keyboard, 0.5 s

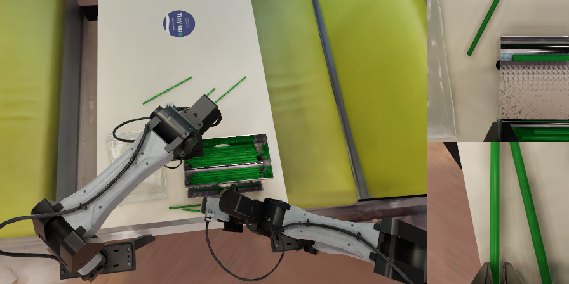R 50 819 12, -54 84 1, 8 4 100, 8. L -50 682 174, -3 99 12, 99 2 12, 2. Camera 833, 5 96 28, 100 -5 0

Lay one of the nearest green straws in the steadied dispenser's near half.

R> r14 w1 x8 L> f2 x2
